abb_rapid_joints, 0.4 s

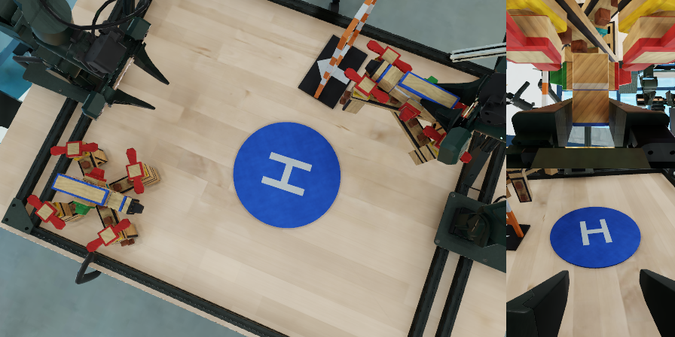R joints -3 26 24 -27 0 0, 17 -224 198, 6 88 -48, 100 -7 0, 49. L joints -52 43 31 -21 -33 -19, -151 234 217, -25 -85 -46, 96 -28 0, 31. Camera 158 31 766, -14 -7 -99, -38 93 -1
T_ROB_R: MoveAbsJ [-2.6,25.8,24.3,-27.2,-0.4,-0.3], vmax, fine, tool0;
T_ROB_R: g_MoveTo 48.9;
T_ROB_L: MoveAbsJ [-52.4,42.7,31.0,-21.0,-32.8,-18.8], vmax, fine, tool0;
T_ROB_L: g_MoveTo 31.4;

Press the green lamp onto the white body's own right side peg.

T_ROB_R: g_MoveTo 49.9;
T_ROB_L: MoveAbsJ [-68.3,58.4,40.2,-25.5,-49.7,-36.0], vmax, fine, tool0;
T_ROB_L: g_MoveTo 20.7;
